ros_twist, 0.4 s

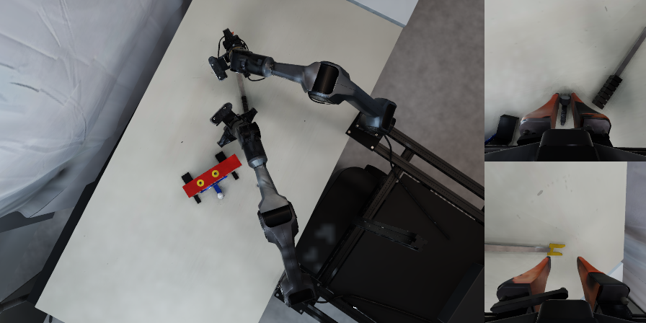R 516 -313 47, 27 -34 -90, 74 -53 42, 44. L 416 -88 20, 32 -12 -94, -33 -95 1, 19. Camera 297 66 1469, 2 -4 -100, -90 -44 0

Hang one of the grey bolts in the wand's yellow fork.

right_twist: {linear: {x: -0.002, y: -0.001, z: 0.001}, angular: {x: 0.32, y: -0.37, z: -1.08}}
right_gripper: {position: 0.045}
left_twist: {linear: {x: -0.017, y: 0.001, z: 0.103}, angular: {x: -0.34, y: -0.16, z: -0.12}}
left_gripper: {position: 0.005}
